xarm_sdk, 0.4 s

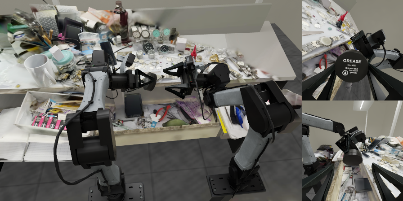R 321 6 272, 4 99 12, 100 -4 3, 89. L 322 86 265, 20 -93 -31, -53 -37 77, 70. Camera -221 122 812, 63 -6 -77, -9 -100 0
right.set_servo_cartesian([321.1, 6.1, 271.8, 13.4, -83.1, -105.8])
right.set_gripper_position(774)
left.set_servo_cartesian([322.5, 86.2, 265.3, 111.8, -34.5, -0.6])
left.set_gripper_position(604)

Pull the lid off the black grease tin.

right.set_servo_cartesian([320.7, 4.6, 263.9, -7.1, -83.3, -85.9])
right.set_gripper_position(781)
left.set_servo_cartesian([322.9, 84.3, 278.7, 108.5, -36.1, 0.3])
left.set_gripper_position(253)
